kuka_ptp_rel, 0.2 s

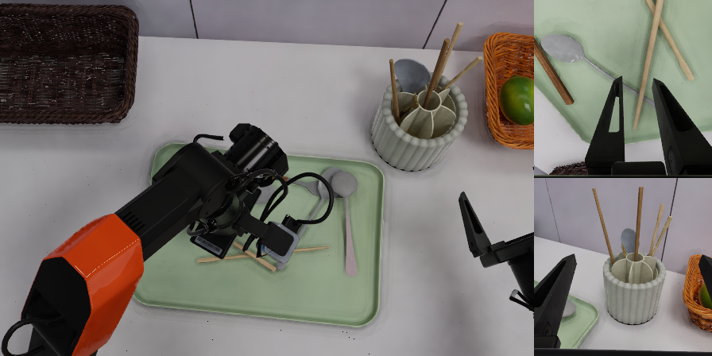R joints 6 76 -12 -71 15 0, 314 -249 235, 92 38 7, 38 -93 1, 96. L joints -41 120 -106 66 1 77, 291 85 78, 8 -7 -99, -89 45 -10, 23. Camera 71 27 925, 33 2 -94, 5 -100 0

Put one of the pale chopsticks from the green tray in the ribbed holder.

R: GRIP(96.4)
L: PTP_REL {A1 0.47, A2 1.98, A3 -2.30, A4 4.00, A5 -0.22, A6 3.53}
L: GRIP(23.2)
